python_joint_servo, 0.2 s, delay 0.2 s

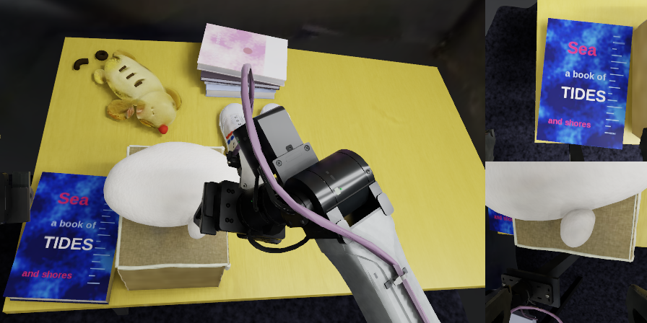R joints 30 81 103 -89 -14 36, 219 -55 324, 20 40 -89, -1 -91 -41, 70. L joints 14 74 91 -80 6 11, 271 278 306, 47 1 -88, 3 -100 1, 90. Camera 1 2 853, 51 -15 -84, -8 -99 14
right.servo_j([0.517, 1.416, 1.796, -1.554, -0.251, 0.621])
right.gripper.move(0.070)
left.servo_j([0.241, 1.295, 1.596, -1.392, 0.108, 0.187])
left.gripper.move(0.090)

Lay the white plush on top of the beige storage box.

finish()
